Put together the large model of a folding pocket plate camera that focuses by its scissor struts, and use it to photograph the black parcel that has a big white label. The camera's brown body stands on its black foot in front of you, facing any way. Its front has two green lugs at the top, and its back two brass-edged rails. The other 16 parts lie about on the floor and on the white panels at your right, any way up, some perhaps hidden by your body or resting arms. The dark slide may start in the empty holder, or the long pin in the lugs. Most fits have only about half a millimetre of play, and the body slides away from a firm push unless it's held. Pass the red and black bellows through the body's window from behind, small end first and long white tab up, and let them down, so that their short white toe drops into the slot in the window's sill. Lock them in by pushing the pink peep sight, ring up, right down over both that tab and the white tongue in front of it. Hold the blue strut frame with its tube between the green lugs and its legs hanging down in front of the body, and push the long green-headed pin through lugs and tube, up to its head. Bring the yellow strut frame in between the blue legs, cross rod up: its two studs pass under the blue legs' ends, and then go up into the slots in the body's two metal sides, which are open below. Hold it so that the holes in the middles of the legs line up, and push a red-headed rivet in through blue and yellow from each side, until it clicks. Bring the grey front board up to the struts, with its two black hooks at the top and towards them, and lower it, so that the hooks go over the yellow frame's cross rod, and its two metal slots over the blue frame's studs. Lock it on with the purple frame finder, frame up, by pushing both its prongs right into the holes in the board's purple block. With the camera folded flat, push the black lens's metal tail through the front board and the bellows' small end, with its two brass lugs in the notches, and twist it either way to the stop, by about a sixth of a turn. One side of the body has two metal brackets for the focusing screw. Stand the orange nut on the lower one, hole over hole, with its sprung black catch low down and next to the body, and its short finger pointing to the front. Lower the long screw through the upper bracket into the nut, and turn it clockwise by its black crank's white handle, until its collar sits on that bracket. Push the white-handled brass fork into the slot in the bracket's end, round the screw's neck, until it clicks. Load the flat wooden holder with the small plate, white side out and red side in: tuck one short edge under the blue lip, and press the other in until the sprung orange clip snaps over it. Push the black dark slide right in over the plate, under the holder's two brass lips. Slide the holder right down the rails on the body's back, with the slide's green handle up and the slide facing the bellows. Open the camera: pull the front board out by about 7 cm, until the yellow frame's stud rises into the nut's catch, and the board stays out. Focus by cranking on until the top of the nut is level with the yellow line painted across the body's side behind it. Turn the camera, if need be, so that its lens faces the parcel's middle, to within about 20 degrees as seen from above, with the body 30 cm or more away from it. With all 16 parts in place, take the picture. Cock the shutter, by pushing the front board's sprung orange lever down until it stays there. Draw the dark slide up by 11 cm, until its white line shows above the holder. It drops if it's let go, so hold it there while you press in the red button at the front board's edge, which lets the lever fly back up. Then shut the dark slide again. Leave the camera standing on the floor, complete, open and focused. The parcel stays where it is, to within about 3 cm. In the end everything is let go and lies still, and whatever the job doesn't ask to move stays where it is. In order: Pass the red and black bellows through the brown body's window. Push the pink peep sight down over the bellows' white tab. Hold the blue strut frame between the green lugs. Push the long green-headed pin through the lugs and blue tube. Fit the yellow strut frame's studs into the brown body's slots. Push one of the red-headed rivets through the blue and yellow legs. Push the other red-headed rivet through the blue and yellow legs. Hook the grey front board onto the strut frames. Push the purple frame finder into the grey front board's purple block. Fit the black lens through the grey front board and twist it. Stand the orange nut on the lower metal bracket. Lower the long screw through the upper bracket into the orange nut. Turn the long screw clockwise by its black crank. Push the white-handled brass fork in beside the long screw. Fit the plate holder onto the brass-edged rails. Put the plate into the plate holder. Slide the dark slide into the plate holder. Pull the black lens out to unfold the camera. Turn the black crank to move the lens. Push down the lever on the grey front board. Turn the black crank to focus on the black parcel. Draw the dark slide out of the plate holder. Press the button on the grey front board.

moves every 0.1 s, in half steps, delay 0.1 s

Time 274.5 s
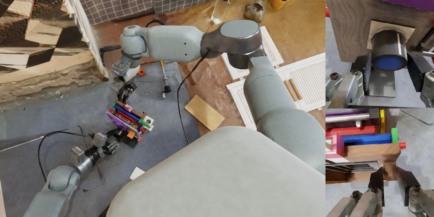C573 R456750332474588459416501555018e553650339 L453764304553554565582486445042e402668181

R500502494 L504502500518500529490
R500502494 L505502498518500529490
R500502494 L507502499518500529490
R499502493 L505502498518500529490
R499502493 L505502498518500529490
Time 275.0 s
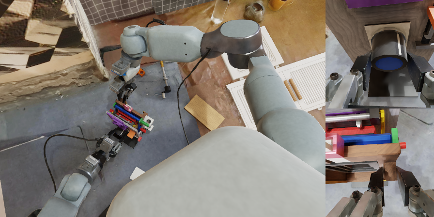C573 R456750332474588459416501555018e553650339 L452764305537555575581519445042e404667177

R499502491 L506502496518500529490
R499502491 L506502496518500529490e519516484
R499502491 L506504496518500529490e521518485
R499502491 L505502498513500521490
R499502491 L508504497509500515490
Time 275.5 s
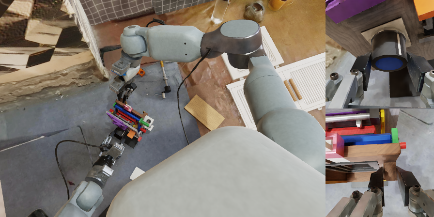C573 R456750332474588459416501555018e553650339 L451763306524550583573548451042e407670175

R499502491 L505504498509500515490
R499502491 L505504498509500515490
R499502491 L505504498509502515490
R499502491 L505504498509502515490
R499502491 L505504498509500515490
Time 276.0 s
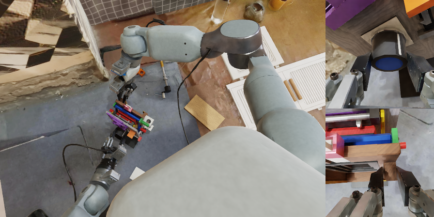C573 R456750332474588459416501555018e553650339 L451763306518545588565562455042e409672174

R499502491 L506506496509500515490
R499502491 L506506496505500509490
R499502491 L506506496
R499502491 L506504496
R499502491 L506504496
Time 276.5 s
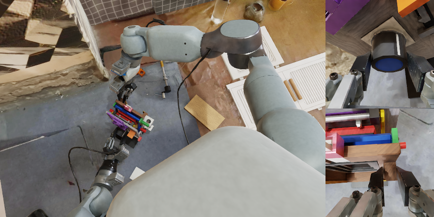C573 R456750332474588459416501555018e553651339 L451763306514542590561567459043e410673174

R499502491 L506504496
R499502491 L506504496
R499502491 L506504496
R499502491 L506504496
R499502491 L506504496
R499502491 L506504496
R499502491 L506504496
R499502491 L506504496
R499502491 L506504496
R500502496497500501514 L506504496
R499502497497500501510 L506504496
R501500498500500500507 L506504496
R501496503 L504504495
R508472512 L502502496
